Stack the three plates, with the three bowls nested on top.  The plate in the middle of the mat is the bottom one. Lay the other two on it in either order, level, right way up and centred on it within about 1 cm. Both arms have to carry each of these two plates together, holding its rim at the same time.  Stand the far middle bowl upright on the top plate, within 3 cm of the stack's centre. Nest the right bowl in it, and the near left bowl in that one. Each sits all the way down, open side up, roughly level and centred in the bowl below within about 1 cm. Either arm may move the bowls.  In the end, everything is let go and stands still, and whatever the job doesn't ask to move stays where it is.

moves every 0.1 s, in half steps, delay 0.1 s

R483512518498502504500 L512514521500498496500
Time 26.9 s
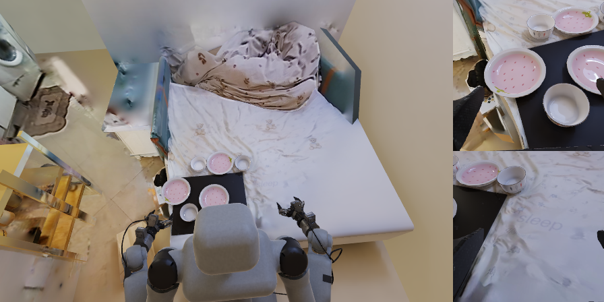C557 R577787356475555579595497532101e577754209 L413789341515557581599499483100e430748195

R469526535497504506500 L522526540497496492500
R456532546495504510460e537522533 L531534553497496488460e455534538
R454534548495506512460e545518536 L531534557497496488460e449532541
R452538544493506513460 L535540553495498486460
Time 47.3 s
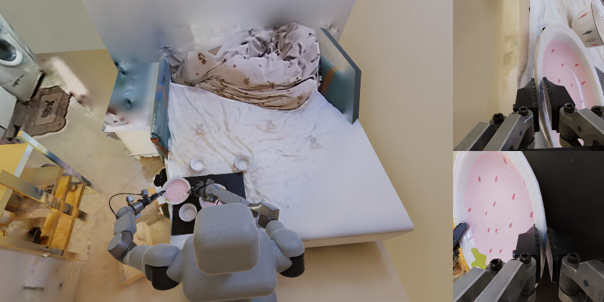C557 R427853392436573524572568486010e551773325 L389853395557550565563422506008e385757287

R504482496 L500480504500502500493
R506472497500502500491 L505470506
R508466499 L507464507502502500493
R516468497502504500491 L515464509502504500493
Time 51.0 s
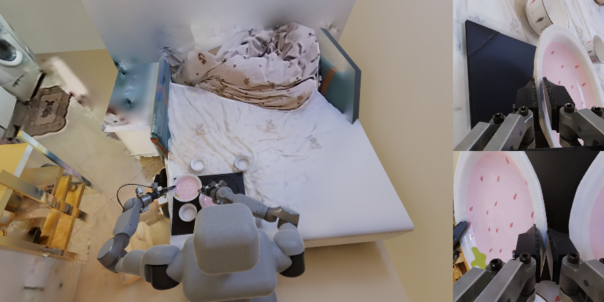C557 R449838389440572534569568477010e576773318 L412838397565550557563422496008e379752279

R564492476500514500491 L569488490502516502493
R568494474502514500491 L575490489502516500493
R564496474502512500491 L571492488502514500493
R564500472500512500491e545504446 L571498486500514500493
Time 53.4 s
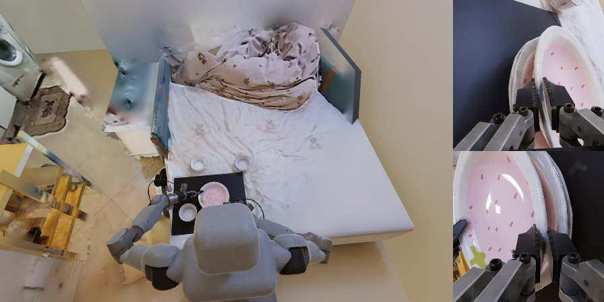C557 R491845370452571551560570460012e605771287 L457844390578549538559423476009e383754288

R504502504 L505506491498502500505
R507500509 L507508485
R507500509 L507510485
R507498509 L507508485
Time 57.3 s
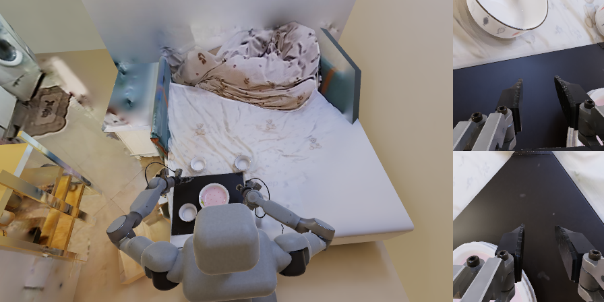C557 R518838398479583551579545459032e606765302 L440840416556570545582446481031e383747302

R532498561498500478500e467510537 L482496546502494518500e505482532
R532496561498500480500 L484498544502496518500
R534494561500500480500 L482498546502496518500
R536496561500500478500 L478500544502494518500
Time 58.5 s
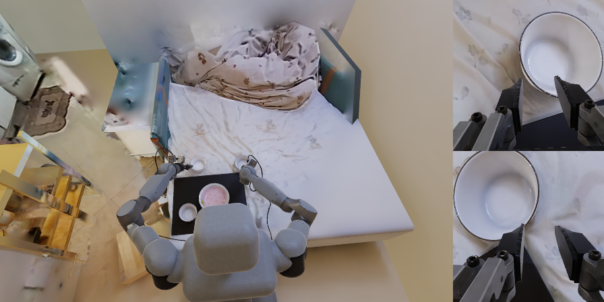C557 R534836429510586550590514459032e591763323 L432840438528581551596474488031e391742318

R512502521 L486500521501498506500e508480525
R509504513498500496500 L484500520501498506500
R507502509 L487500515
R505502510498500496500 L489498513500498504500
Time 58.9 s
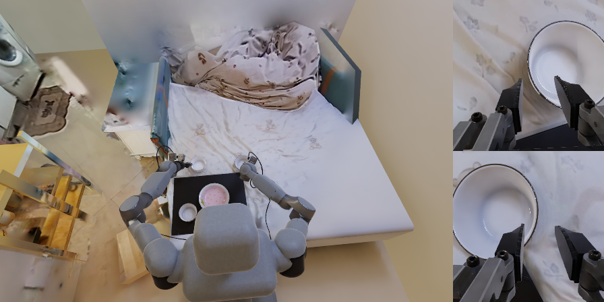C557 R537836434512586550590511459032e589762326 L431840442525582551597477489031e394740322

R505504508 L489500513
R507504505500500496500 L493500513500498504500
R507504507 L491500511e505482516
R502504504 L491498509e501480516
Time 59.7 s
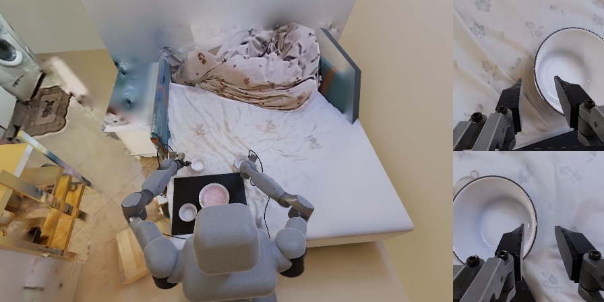C557 R538836437514585550591509459032e588761328 L429840444523583551597479490031e395738325

L496498504
L496498504
L494498505
L494498505
L496498502
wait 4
R499512506 L503512508
R497526514 L507528511
R502530518 L509536513
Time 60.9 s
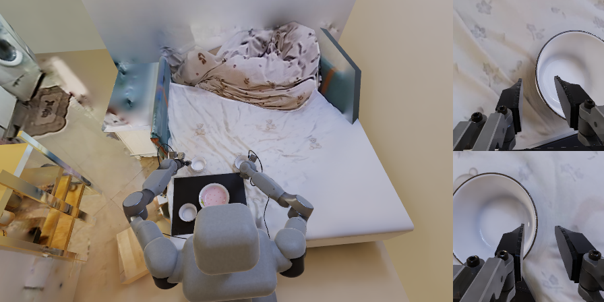C557 R538839438514586550591509459032e587762328 L430842446523582552597479490031e398739326

R508528519 L503540512
R510524517 L499532514
R505520516 L497528512
R503510510500500498468 L495518507500500502469
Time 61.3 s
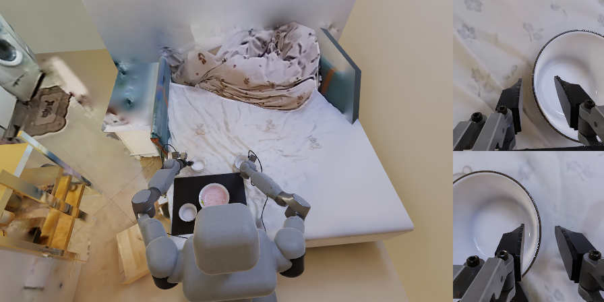C557 R539844441514586550591509459032e584762330 L432848449523582552597479490031e404741330

R502502504500500498468 L494510499500500502469
R500498502500498500480 L496506496498500502480
L496506496
L496506496
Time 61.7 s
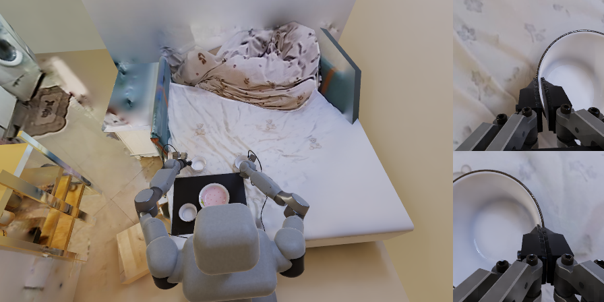C557 R538844441514586549591509459004e583762330 L432848449523582552597480490004e406742331

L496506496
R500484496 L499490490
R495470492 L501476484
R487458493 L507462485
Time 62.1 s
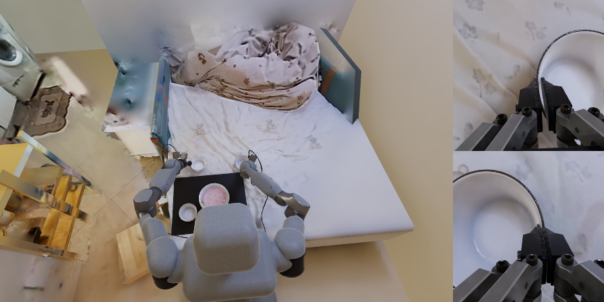C557 R539843440515586549591507459004e584762330 L431848448521583551598481490004e404741330

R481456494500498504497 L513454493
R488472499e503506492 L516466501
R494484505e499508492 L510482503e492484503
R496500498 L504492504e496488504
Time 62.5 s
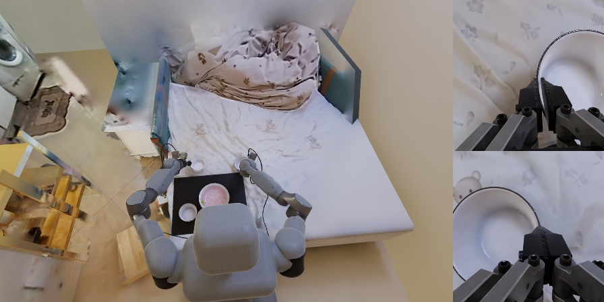C557 R538837439513586549591509460000e585762329 L433843445522583551597480490004e399738327

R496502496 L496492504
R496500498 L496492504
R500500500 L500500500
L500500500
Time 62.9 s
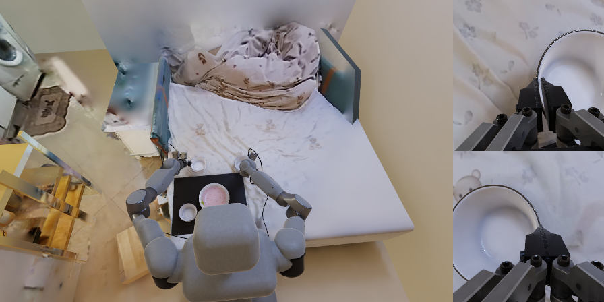C557 R538837439513586549591509460000e585762329 L433842446522583551598480490004e399738328

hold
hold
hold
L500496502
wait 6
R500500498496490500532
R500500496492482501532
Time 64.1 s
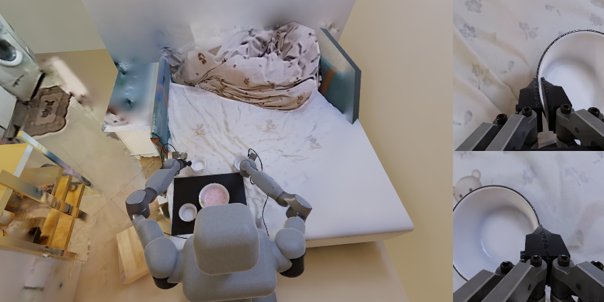C557 R537837439512587549592509461003e586762329 L433842445522583551597480490004e398738328

R504498500492480501525
R500496502492478501508
R502498502496488500500 Le503490508
R504498504 Le503490508
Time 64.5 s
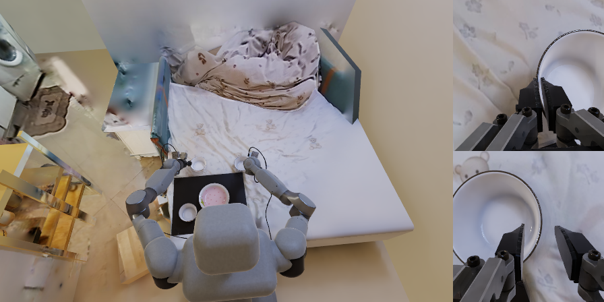C557 R538837438505589545596507475032e589759329 L433842445523583551597479490004e398737328

hold
hold
hold
hold
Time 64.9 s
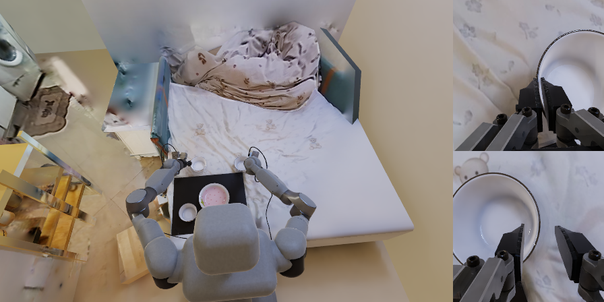C557 R537837438505589545596508475032e590759329 L433842445522583551597480490004e398736328

R501512506
R501522510
R505528512
R505526514
R505522512e491490517
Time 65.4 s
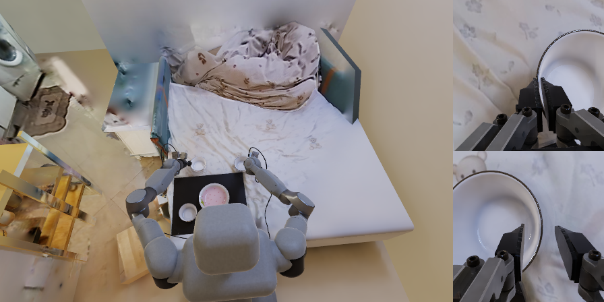C557 R538842440504589545596508475032e588759331 L433842445522583551597480490004e398736328

R503518510e493488517
R505510508498502498468
R502504502498502500468
R498498500500500500480
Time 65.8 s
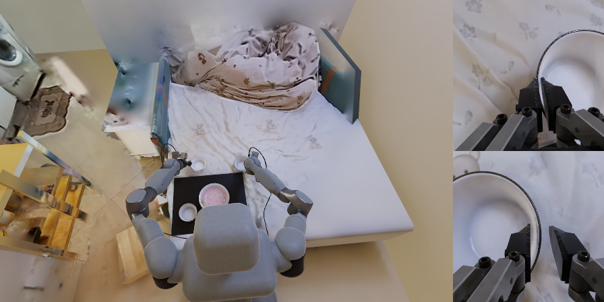C557 R538845442505590544596508474005e587758332 L433842445522583551597480490004e398736328

hold
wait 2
R498484496
R495470490
R485462491
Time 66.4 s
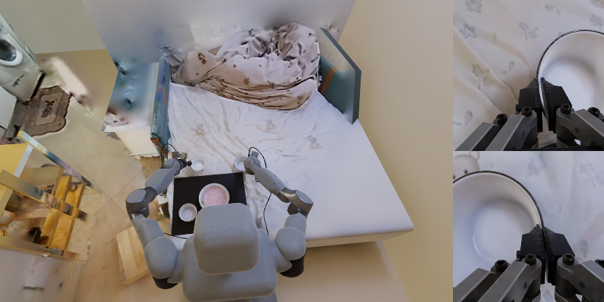C557 R538842440506590544596506474005e587757332 L433842445522583551597480490004e398736328

R483460491500500504496
R488474495
R494488501e508492503
Re506492503
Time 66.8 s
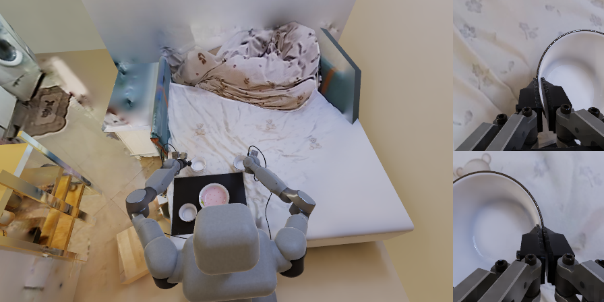C557 R536838439505590544596508473005e589757332 L433842445522583551597480490004e398736328

R498494504
R496492504
R496494504
R496494504
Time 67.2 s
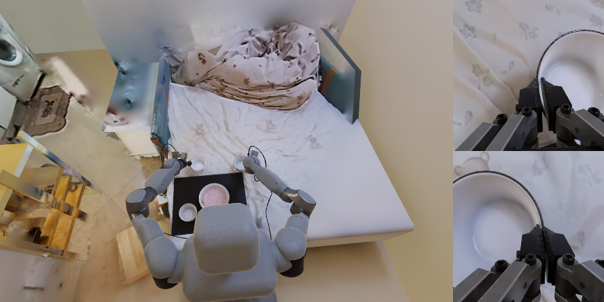C557 R537838439505590544596508473005e590756332 L433842445522583551597480490004e397736327

R496496504
R496496504
R496496502
R496496504
R496496504
R496496502
R496494502
R496494502
R496496504
R498496504
R498496504
R496496502
R496496502
R492494499 L510488479
R487492493 L520478458
R483492487 L531468443498502498497
R485492485 L538468436
R485492485 L539468438
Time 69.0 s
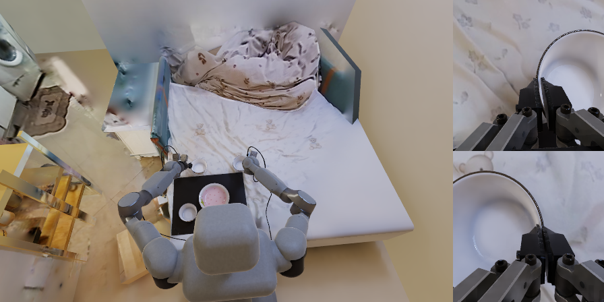C557 R534837437505590544596507474005e590756332 L436837436521584550598481491004e390733322

R485492487e510492501 L539470438
R483492485500498504496e510492501 L537470437
R487490489 L537472437
R485490489 L537474437
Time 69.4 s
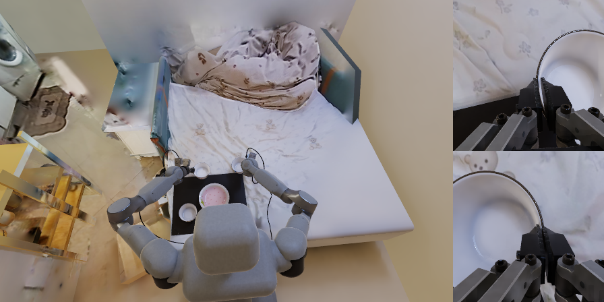C557 R532836434504590544596508474005e591756331 L442831424521584550598481491004e383731315

R483492485 L536476435
R483492485 L536478435
R483492485 L536484433
R485492485 L538488432
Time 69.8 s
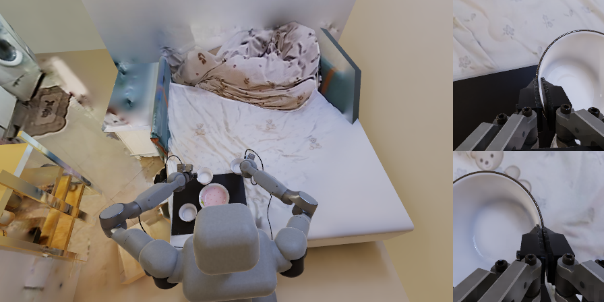C557 R530835431504590544596508474005e592756330 L448827411521584551598481491004e378730309

R485492487500500504496 L536492431498500500497
R485492487 L536498431
R487492487 L538506428
R485492485 L536510429
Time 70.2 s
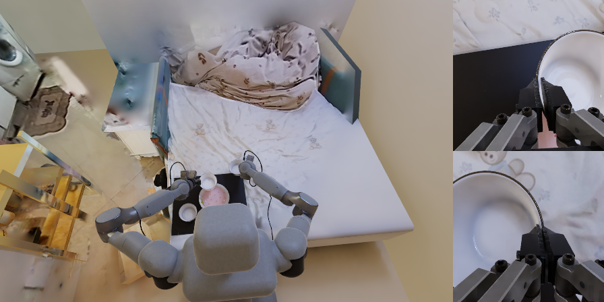C557 R527834428503590544596510474005e592757329 L455826399521584551598481491004e376730304

R482492483 L534520429
R482490483500500504496 L532526433e498526474
R483492487 L523526446e500526478
R485492487 L517528462
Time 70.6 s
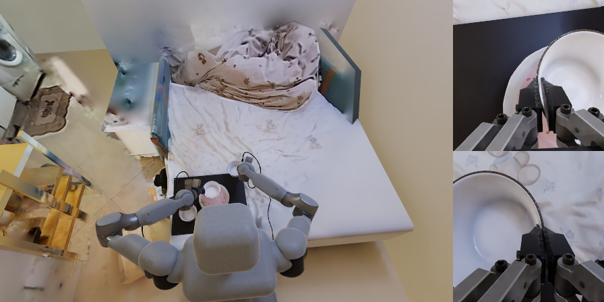C557 R525832425502590544596511474005e593758329 L461831386521584550598481491004e375733301

R485492485 L508528479
R483492485 L510532479
R483492485 L505530486
R483494485498500504496 L503526494
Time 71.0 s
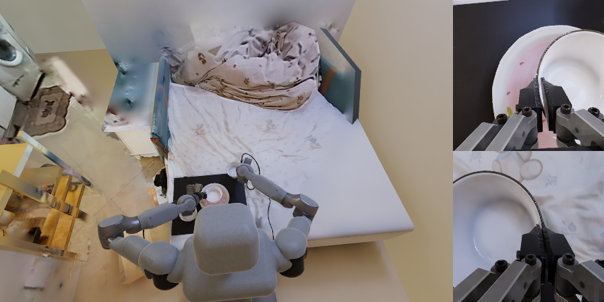C557 R523832422502590544596511474005e593758328 L462835384521584550598481491004e376736300

R483494487 L500522496
R487494493 L500516496
R487494493 L500512496
R487494491 L502510498
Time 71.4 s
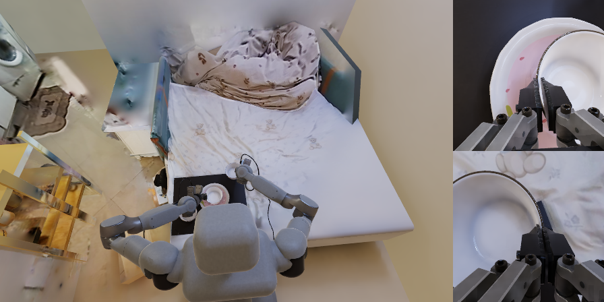C557 R521831420501590543596512474005e593759328 L462838383521584550598481491004e377737300

R487494491 L502510498
R485494491e504492504 L500510498
R487494491e505492506 L500508496
R494492499 L502506496498500500514
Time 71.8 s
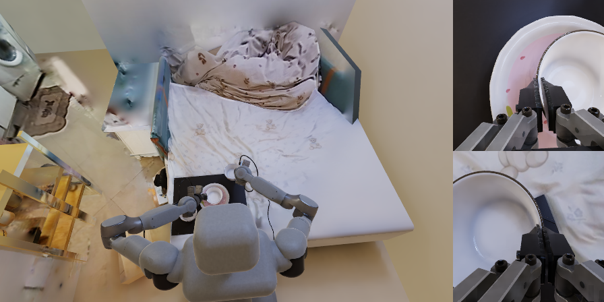C557 R519831417501590543596512474005e593758328 L462840383521584550598481491004e377738300

R496494502 L502504498498502500510
R496496502 L500502498500502500507e499508492
R496496502 Le499508490
R496496502 L497506494
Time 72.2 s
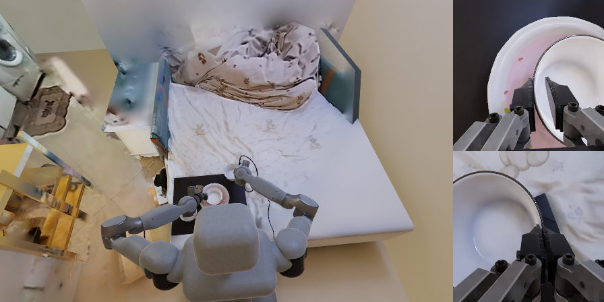C557 R519830417501590543596512474005e593758328 L463840384522584550598480490012e378739300

R496496502 L495504494
R496496502 L495504494
R496496502 L495504494
L497504494
L497504494
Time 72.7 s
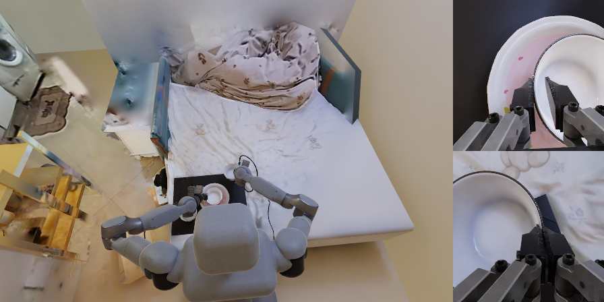C557 R519830418501590543596512474005e593758328 L463840383522584550598480490012e377739299

L498502496
L498502498
L498502498
hold
L498502498
L498502498
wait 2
R484490479 L497494494
R468478461500500502496 L495484488
R453476446501498506496 L497478486
R455478442 L499476486
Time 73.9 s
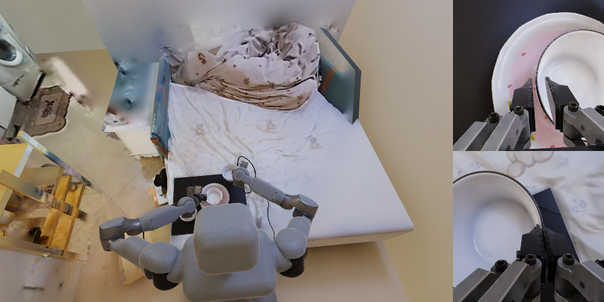C557 R514826412499590544595514473005e592759328 L461838381521584549598481490012e376738298

R455478442498498504496 L497474488
R469486465 L499482492
R473488462 L489484487
R469488451500502502496e497496506 L476480478
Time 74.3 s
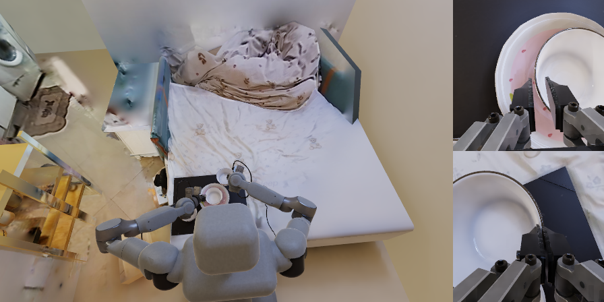C557 R507822404497590544595516474005e591760327 L460835379522584550598481490012e374735296

R448484440e493496509 L468478475
R471490464 L484486483
R471496464500498502496 L478492482500500500519
R468502455500500504496 L465494473500500500519
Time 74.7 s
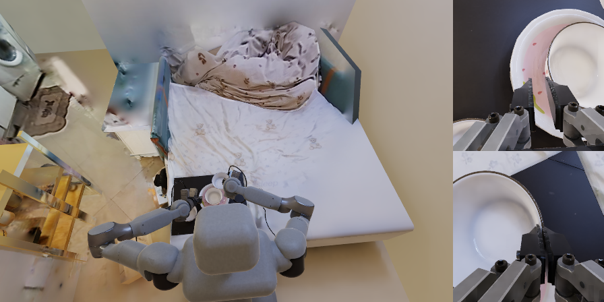C557 R500820395496590544595517473005e589760328 L455832375521584550598481491015e370731290

R450506436e484506503 L451498466498500502514e479476450
R472508458e493494513 L474500476e489490467
R475516466500498502496 L472498476
R470528460 L459498470
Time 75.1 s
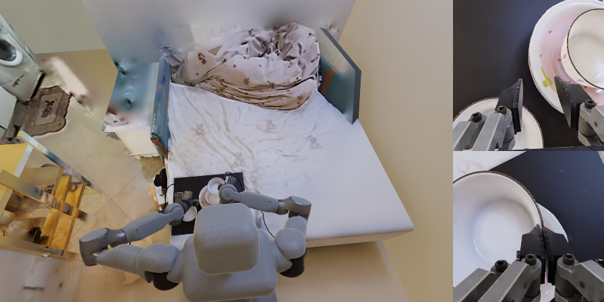C557 R493820387493590544594520474005e587762328 L447831370521585549598481490031e367727283

R467536451 L449502470
R479542466e490506499 L451506466
R492548483e496502500 L446506463
R499542490 L451508466
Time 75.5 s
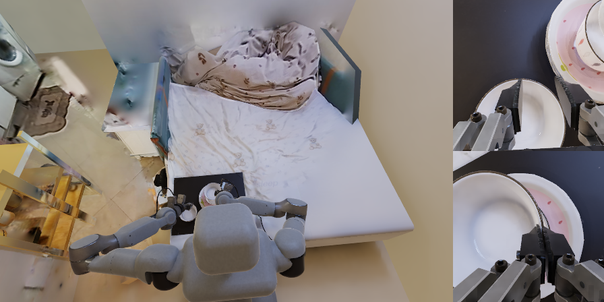C557 R487828379492590543594521474005e584764327 L435831364521584550598481490031e364719275

R501534494 L455512468
R502530496 L455514470
R504528498 L449518470
R502518498e505490510 L470510483
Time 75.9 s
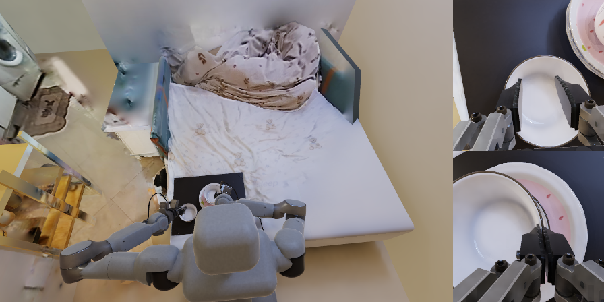C557 R487833379492590543594521474005e583764327 L426833358521584549598481490031e362714269

R502512500e505486516 L479512486
R504508504 L481512486
R506510501 L474514482
R506508501 L479512486
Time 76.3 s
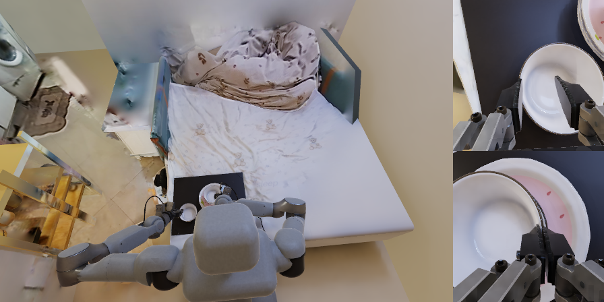C557 R486835378492590543594521474005e583763329 L422835355521584549598481490031e362712267

R504508500e505488512 L485510489498498502500
R504508500e505484514 L487508491
R506506503 L491506491
R506506501 L489508491
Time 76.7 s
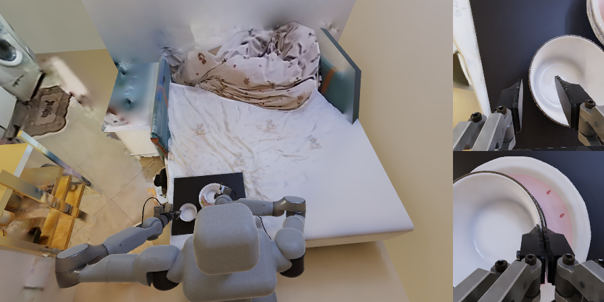C557 R486835378492590543594521474005e583762330 L420837354520585549598482491031e362711266

R506506501 L487508491
R504506502 L489506493
R504506502500500500514e505488512 L493504495
R504504502500500500510e505488512
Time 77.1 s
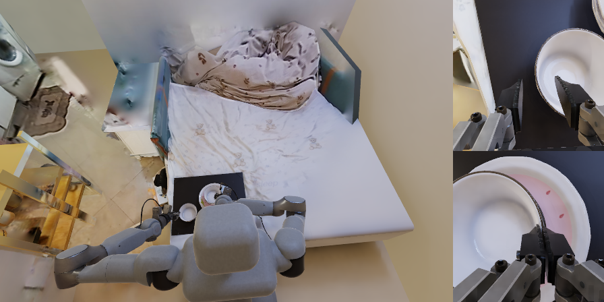C557 R486836378492590543594521474007e583761331 L418837353520585549598482491031e362710265

R506502501500500498507
R506506497
R506506497
R506506497
R506506497
R506506497
R506506497
R506506497
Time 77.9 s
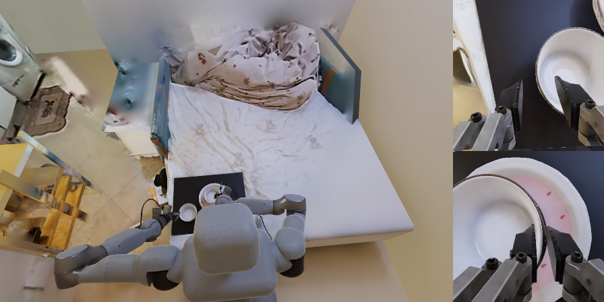C557 R486835379492590543594521474014e584760332 L418838353520585549598482491031e362710265

R504504498
hold
hold
hold
R501482492 L505514508
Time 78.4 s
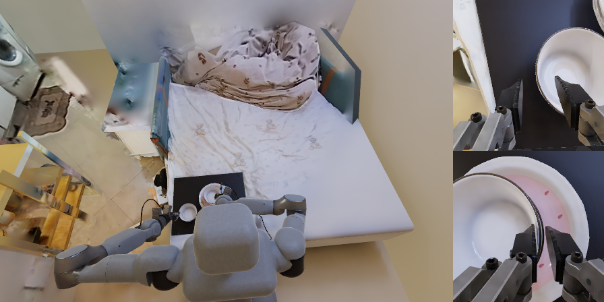C557 R487836379492590543594521474014e584760332 L418838353520585549598482491031e362711266

R503464484 L509528513
R518450480504500504500 L512532517
R535446483508500503500 L510532517
R553462489510498501537e560468493 L505524516
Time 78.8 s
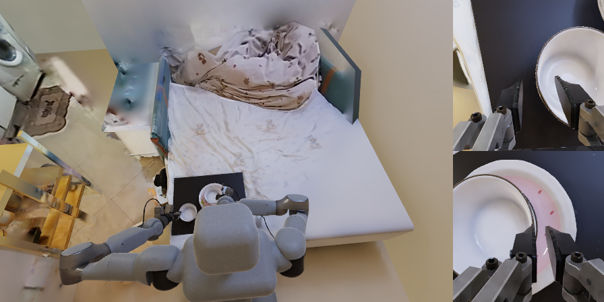C557 R491830375493589544594521473014e588758331 L419842355520585549598482491031e362714268

R558474495512498503537e567466484 L507518509
R568482500512498501526 L505516510
R534490495506498501508 L505510506500502500468
R506496495 L502504502500502500468
